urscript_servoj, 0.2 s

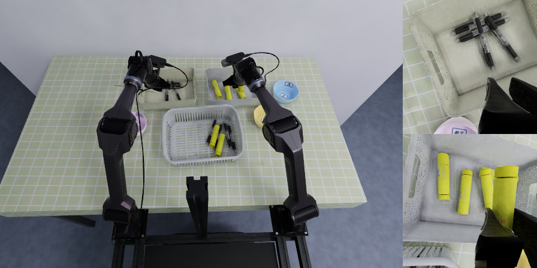R joints 19 134 -126 -11 64 8, 541 -136 124, 45 -8 -89, 21 -96 19, 23. L joints -9 122 -116 -3 65 12, 516 213 128, 34 -5 -94, -33 -94 -6, 23. Camera -138 14 894, 48 2 -87, 0 -100 -2
servoj([0.3290, 2.3360, -2.1939, -0.1981, 1.1090, 0.1374]) # right
rq_move(196) # right
servoj([-0.1604, 2.1222, -2.0315, -0.0604, 1.1427, 0.2017]) # left
rq_move(197) # left

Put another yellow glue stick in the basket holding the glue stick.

servoj([0.2769, 2.4152, -2.2479, -0.2534, 1.0472, 0.1484]) # right
rq_move(222) # right
rq_move(196) # left
